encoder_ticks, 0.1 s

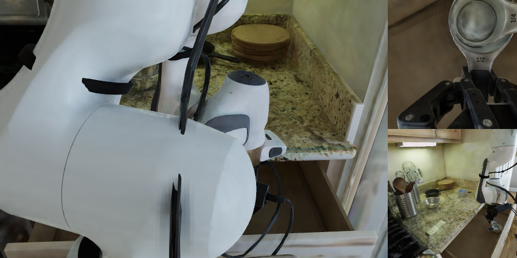R joints -24 32 0 -149 37 181 -32, 328 -202 -121, -2 0 -100, 49 87 -1, 24. Camera -250 -54 522, 82 -8 -57, -9 -100 0
1775,2415,2053,358,2466,4109,1687,24

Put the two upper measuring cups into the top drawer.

1746,2436,2070,385,2468,4115,1682,36
